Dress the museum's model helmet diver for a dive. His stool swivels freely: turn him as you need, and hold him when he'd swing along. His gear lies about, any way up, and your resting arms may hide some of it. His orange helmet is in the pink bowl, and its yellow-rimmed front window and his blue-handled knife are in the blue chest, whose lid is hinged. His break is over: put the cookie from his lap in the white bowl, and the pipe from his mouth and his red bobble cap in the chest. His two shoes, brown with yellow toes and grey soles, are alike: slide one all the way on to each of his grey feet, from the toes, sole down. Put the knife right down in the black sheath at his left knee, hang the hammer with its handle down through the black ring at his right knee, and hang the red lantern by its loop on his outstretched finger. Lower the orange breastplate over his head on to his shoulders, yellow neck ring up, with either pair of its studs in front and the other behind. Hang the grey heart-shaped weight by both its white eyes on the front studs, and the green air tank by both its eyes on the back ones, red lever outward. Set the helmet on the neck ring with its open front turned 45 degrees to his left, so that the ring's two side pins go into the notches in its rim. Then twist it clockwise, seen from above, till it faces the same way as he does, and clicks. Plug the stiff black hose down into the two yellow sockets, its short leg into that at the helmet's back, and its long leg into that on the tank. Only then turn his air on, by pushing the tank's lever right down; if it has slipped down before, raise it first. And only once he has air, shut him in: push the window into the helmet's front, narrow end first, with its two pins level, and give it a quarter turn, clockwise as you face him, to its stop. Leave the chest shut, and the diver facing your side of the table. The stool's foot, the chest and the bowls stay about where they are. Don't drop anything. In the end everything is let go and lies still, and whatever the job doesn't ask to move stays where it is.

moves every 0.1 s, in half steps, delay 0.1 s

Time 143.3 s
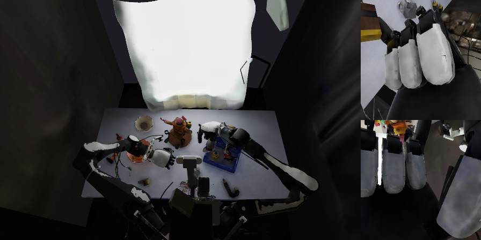C557 R525735366433562459533476409044 L477773370512598515584498445029

L462492535488500510490
L465492538489500509490
L472496531490500507490
L488500527495500506490
L497504524496500504490
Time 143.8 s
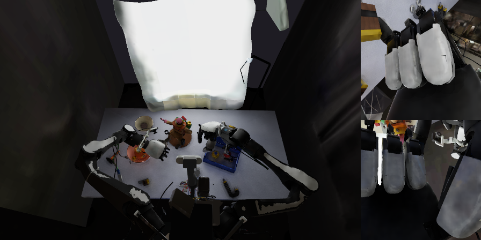C557 R525735366433562459533476409044 L467772378503600504585500447029

L501504523
L502504518499500501490
L501504517497500503490
L502502515
L503502517497500500490
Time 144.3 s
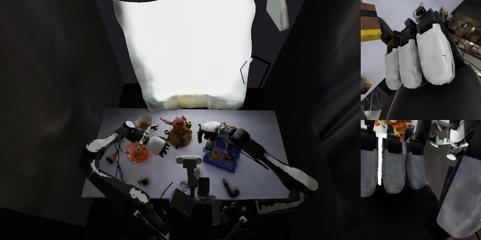C557 R525735366433562459533476409044 L467772382501600502585500447029

L502502513
L502502507
hold
hold
hold
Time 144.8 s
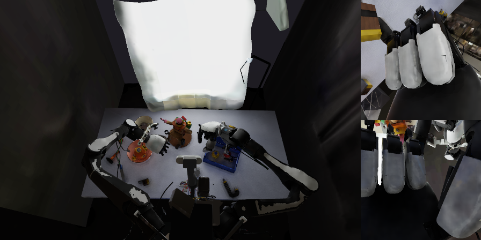C557 R525735366433562459533476409044 L467773384501600501585499447029

hold
L501502501
L503504500501502501490
L504506504
L507506510
L509506511
L509506511
L509506511
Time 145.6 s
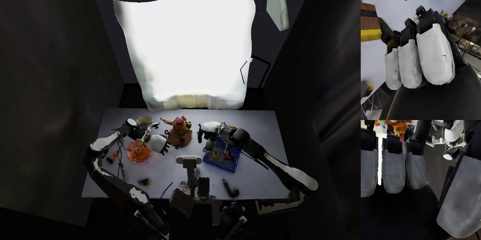C557 R525735366433562459533476409044 L468774385501600502584500446029

L507504510
L509504511
L509504511
L509504511
L509504511
